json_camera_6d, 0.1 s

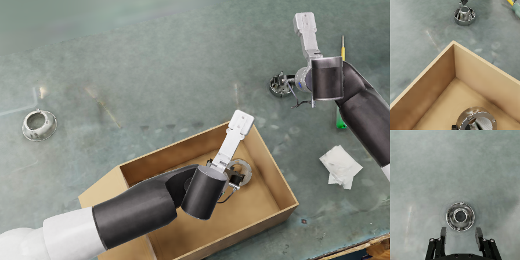R 244 -132 1034, -5 -13 99, 100 -8 4, 48. L 78 95 968, 25 -8 96, 89 41 -20, 13. Camera 967, 0 -44 -90
{"right": {"position": [0.244, -0.132, 1.034], "rotation": [-0.077, -0.988, -0.137, 0.996, -0.083, 0.042], "gripper": 0.048}, "left": {"position": [0.078, 0.095, 0.968], "rotation": [0.379, -0.909, -0.176, 0.890, 0.410, -0.199], "gripper": 0.013}}

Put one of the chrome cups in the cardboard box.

{"right": {"position": [0.244, -0.132, 1.040], "rotation": [-0.076, -0.988, -0.138, 0.996, -0.083, 0.041], "gripper": 0.048}, "left": {"position": [0.079, 0.094, 0.969], "rotation": [0.373, -0.911, -0.176, 0.894, 0.403, -0.196], "gripper": 0.032}}
